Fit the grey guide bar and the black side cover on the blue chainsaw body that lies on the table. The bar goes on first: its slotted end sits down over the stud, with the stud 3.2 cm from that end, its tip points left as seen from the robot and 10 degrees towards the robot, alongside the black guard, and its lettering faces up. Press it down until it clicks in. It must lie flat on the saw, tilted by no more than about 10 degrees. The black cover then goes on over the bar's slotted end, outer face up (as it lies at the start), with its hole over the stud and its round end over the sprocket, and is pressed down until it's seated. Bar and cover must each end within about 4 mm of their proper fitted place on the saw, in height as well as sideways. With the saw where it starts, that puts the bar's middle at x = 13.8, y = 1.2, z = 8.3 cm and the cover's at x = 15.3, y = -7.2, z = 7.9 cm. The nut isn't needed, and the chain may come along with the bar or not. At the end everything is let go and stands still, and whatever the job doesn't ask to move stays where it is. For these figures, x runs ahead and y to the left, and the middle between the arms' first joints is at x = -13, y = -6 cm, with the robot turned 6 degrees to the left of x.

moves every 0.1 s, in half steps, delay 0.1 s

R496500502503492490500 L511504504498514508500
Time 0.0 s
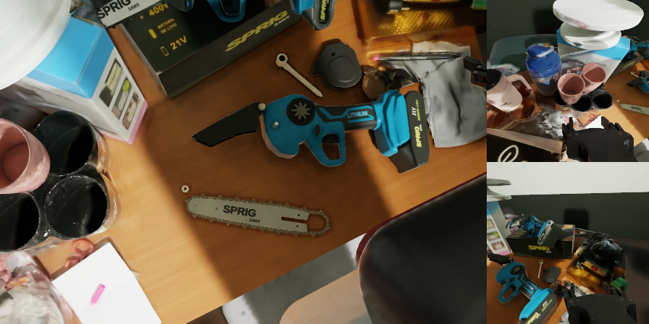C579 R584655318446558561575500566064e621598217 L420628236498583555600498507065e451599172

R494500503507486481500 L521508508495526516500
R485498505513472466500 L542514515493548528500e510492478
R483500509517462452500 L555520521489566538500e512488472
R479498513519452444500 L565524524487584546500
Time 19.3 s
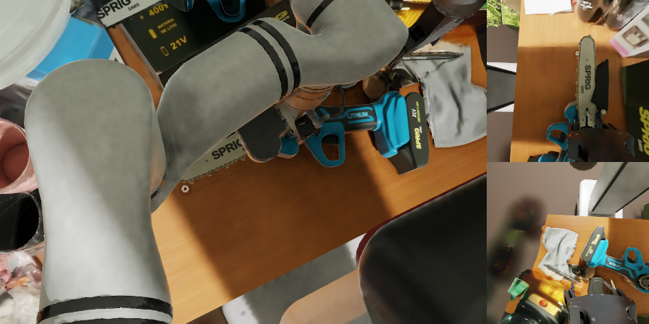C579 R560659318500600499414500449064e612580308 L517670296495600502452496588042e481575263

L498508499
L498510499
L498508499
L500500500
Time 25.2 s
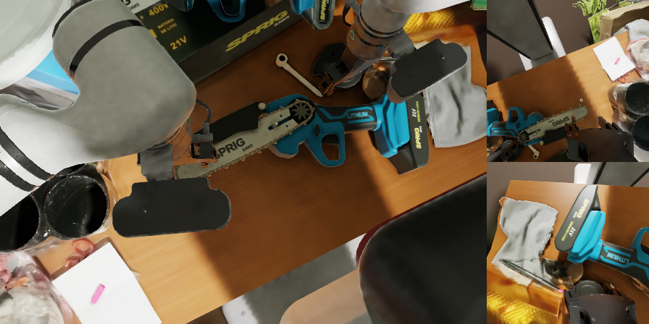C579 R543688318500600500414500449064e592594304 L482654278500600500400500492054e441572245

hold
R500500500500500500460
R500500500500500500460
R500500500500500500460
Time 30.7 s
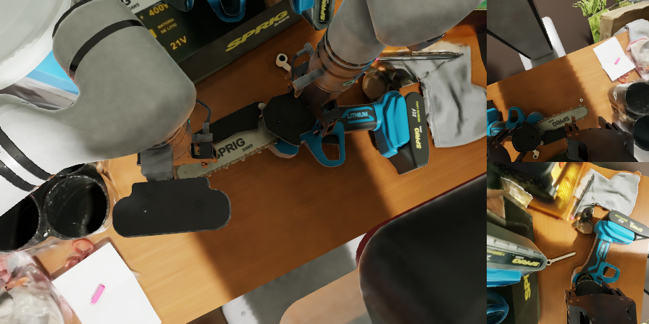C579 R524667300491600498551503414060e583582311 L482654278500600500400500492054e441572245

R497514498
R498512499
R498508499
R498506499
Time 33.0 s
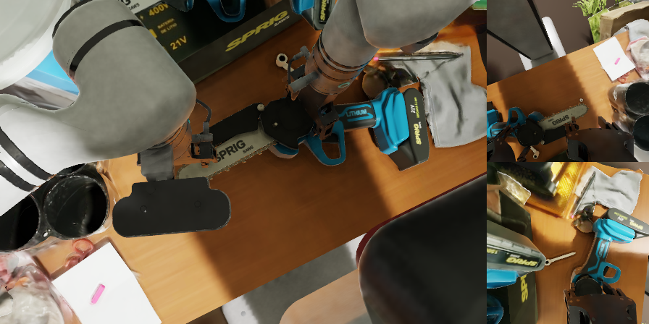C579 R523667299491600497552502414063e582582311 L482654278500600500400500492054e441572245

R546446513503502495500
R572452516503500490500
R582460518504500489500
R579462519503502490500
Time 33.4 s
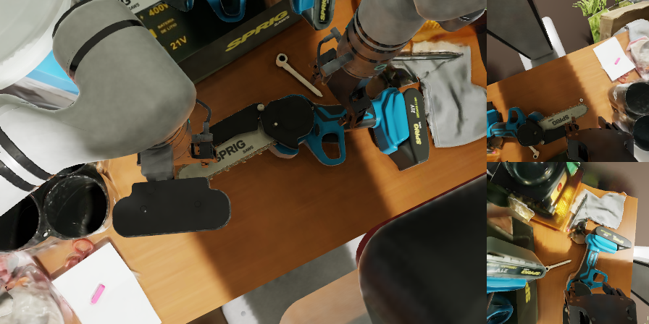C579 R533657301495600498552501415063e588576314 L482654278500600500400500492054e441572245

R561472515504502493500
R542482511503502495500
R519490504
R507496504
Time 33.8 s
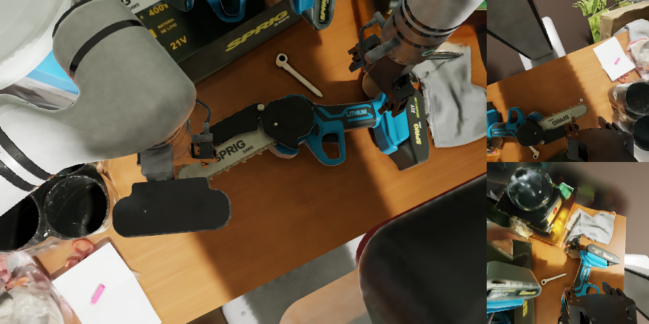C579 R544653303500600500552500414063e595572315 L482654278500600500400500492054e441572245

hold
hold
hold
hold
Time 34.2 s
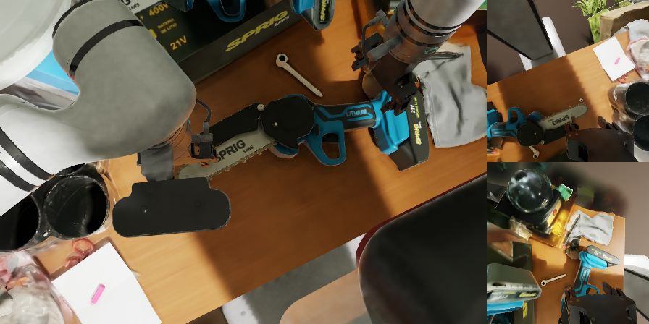C579 R544652303500600500551500414063e595572315 L482654278500600500400500492054e441572245

hold
hold
hold
hold
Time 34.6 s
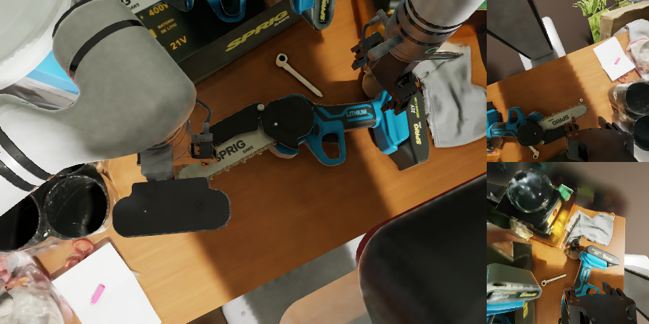C579 R544652303500600500551500414063e595572315 L482654278500600500400500492054e441572245

hold
hold
hold
hold
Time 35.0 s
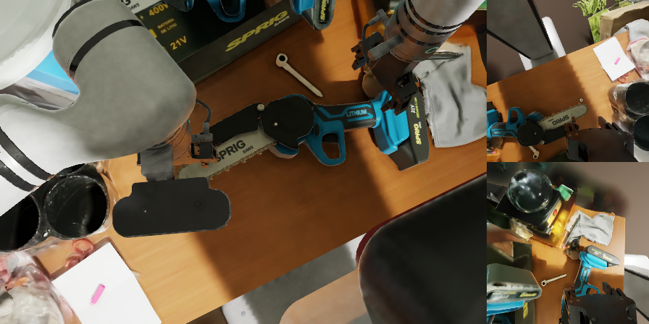C579 R545652303500600500551500414063e595572315 L482654278500600500400500492054e441572245

done
